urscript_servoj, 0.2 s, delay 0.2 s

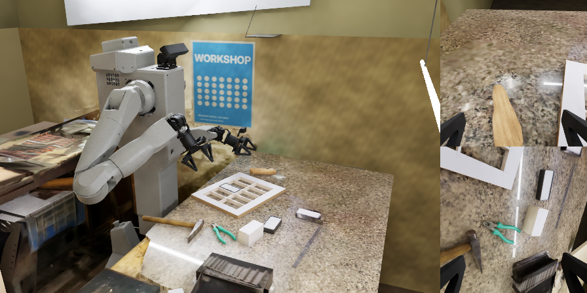R joints -6 -57 18 151 66 -54 99, 370 -209 239, 58 0 -81, 81 0 58, 89. L joints -33 17 7 -136 21 33 -9, 428 289 132, 94 0 -35, 0 -100 0, 90. Torso joints -151. Base. Head -6 50. Camera 1006 -1589 873, -35 87 -34, 93 38 0
servoj([-0.1092, -0.9891, 0.3221, 2.6414, 1.1475, -0.9496, 1.7322]) # right
rq_move(2) # right
servoj([-0.5817, 0.2955, 0.1242, -2.3810, 0.3708, 0.5840, -0.1501]) # left
rq_move(1) # left
set_torso([-0.151])
set_base([0.000, 0.000, 0.0000])
set_head([-0.1062, 0.8723])

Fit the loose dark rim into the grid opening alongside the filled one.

rq_move(2) # left
set_base([0.017, -0.002, 0.0000])
